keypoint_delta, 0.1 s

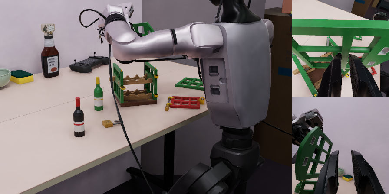R 78 228 1326, -82 -57 1, 18 -26 95, 18. L -29 238 1272, 45 44 78, 89 -18 -42, 10. Camera 466, 0 32 95, 100 0 0

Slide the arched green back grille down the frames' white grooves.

R500500500501499504499501496 L511499518487471522504471511
